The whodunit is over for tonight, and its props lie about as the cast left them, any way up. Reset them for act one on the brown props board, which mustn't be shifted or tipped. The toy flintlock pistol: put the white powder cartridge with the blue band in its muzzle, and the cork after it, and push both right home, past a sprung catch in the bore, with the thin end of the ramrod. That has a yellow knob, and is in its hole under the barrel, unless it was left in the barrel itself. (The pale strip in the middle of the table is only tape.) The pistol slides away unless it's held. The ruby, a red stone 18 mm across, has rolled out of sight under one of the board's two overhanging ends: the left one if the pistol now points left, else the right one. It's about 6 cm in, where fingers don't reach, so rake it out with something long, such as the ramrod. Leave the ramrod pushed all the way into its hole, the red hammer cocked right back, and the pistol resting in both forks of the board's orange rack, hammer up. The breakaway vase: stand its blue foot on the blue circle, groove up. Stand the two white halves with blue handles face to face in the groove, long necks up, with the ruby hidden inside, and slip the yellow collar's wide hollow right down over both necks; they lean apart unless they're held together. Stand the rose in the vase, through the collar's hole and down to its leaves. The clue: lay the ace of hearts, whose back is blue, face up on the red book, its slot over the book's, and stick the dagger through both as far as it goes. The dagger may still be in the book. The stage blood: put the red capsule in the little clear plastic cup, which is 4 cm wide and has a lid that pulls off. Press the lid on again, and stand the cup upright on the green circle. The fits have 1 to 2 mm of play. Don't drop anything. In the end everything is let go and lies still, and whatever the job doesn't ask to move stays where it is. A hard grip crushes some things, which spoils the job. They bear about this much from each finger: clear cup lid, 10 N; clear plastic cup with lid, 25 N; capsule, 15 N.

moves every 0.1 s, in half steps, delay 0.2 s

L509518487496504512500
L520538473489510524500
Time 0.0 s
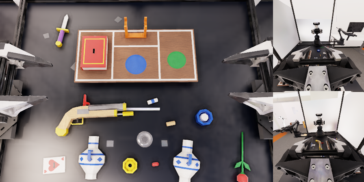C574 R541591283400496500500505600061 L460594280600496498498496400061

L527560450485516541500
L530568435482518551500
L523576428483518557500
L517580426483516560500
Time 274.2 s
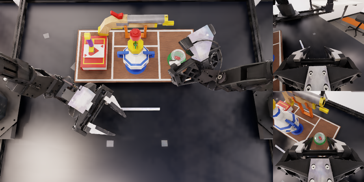C574 R533657325464571561586500551060 L488662268580540454452497413058

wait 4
R506486489
R511476478
R518462469
R517456460
R521446458
R521444458
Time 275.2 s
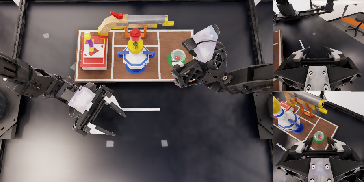C574 R535653322465571561586499551060 L488662268580540454452497413058

R518448461
R513468475
R511474478
R510476480
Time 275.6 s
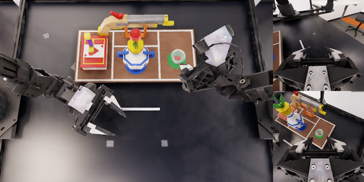C574 R538645316465570561586499551060 L488662268580540454452497413058

R507474478
R505478479
R503482482
R501482486
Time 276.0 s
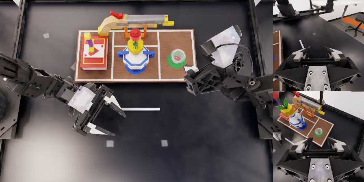C574 R541641314465571562586499550060 L488662268580540454452497413058

R499482484
R499482484
R497482483
R494486488
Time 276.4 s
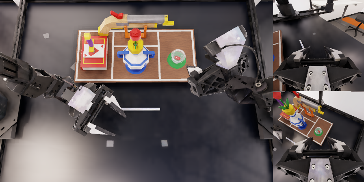C574 R542639312466571562586498550060 L488662268580540454452497413058

R492488491
R490490493
R490492493
R490492493
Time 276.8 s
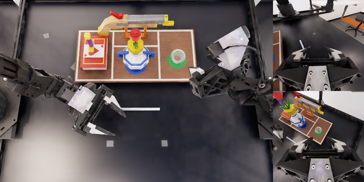C574 R543638311466571562586498550060 L488662268580540454452497413058

R490492493
R492494494
R495496496
hold
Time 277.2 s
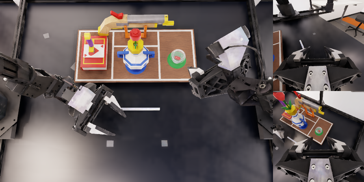C574 R542637311465571561586499551060 L488662268580540454452497413058

hold
hold
hold
hold
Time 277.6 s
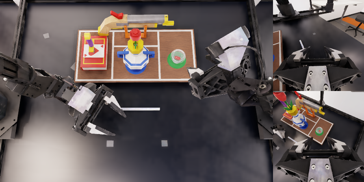C574 R542637310464571561586499551060 L488662268580540454452497413058

hold
hold
hold
hold
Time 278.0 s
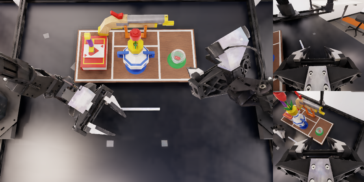C574 R542637310464571561586499551060 L488662268580540454452497413058

hold
hold
hold
hold
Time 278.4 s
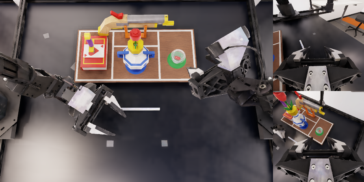C574 R542637310464571561586499551060 L488662268580540454452497413058

done
